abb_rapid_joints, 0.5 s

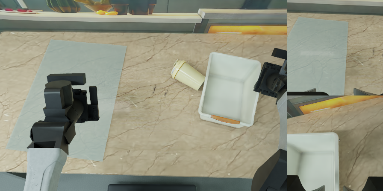R joints -23 105 92 -34 -8 -3, 445 -386 165, 68 -13 -73, -27 -96 -8, 36. L joints 1 71 71 -41 1 -1, 333 222 228, 75 0 -67, 1 -100 1, 74. Camera 23 17 898, 47 2 -88, 1 -100 -2
T_ROB_R: MoveAbsJ [-23.3,105.2,91.8,-33.7,-8.5,-2.5], vmax, fine, tool0;
T_ROB_R: g_MoveTo 35.8;
T_ROB_L: MoveAbsJ [0.7,71.2,70.6,-41.2,0.5,-0.7], vmax, fine, tool0;
T_ROB_L: g_MoveTo 74.0;

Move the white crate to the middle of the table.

T_ROB_R: MoveAbsJ [-22.9,118.2,100.7,-32.9,-8.7,-2.5], vmax, fine, tool0;
T_ROB_R: g_MoveTo 37.8;
